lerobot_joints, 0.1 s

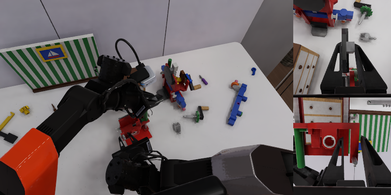R joints 71 114 -69 1 -49 -144, 267 39 108, 85 18 -50, -22 98 0, 23. L joints -42 122 -111 33 -25 26, 345 -70 164, 17 -75 -64, -97 -23 1, 17. Camera 58 25 663, 51 -13 -85, -26 -97 0
{"right_j1.pos": 70.6, "right_j2.pos": 113.8, "right_j3.pos": -69.4, "right_j4.pos": 0.9, "right_j5.pos": -48.9, "right_j6.pos": -143.9, "right_grip.pos": 25, "left_j1.pos": -42.5, "left_j2.pos": 121.9, "left_j3.pos": -111.4, "left_j4.pos": 32.7, "left_j5.pos": -25.4, "left_j6.pos": 25.5, "left_grip.pos": 18}

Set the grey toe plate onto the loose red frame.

{"right_j1.pos": 74.6, "right_j2.pos": 110.4, "right_j3.pos": -70.1, "right_j4.pos": 6.7, "right_j5.pos": -51.5, "right_j6.pos": -140.5, "right_grip.pos": 25, "left_j1.pos": -41.5, "left_j2.pos": 123.4, "left_j3.pos": -117.5, "left_j4.pos": 34.0, "left_j5.pos": -22.0, "left_j6.pos": 26.7, "left_grip.pos": 0}
